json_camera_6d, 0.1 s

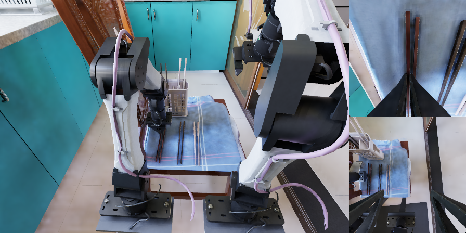R 236 -135 535, 7 39 92, 100 0 -8, 90. L -60 66 779, 4 71 70, 100 2 -8, 5. Camera 556, -4 -79 -62
{"right": {"position": [0.236, -0.135, 0.535], "rotation": [0.030, -0.923, 0.385, 0.997, 0.000, -0.077], "gripper": 0.090}, "left": {"position": [-0.060, 0.066, 0.779], "rotation": [0.072, -0.702, 0.708, 0.996, 0.020, -0.081], "gripper": 0.005}}

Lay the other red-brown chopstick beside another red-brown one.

{"right": {"position": [0.236, -0.135, 0.535], "rotation": [0.030, -0.923, 0.385, 0.997, 0.000, -0.077], "gripper": 0.090}, "left": {"position": [-0.062, 0.074, 0.782], "rotation": [0.073, -0.690, 0.720, 0.996, 0.019, -0.083], "gripper": 0.000}}
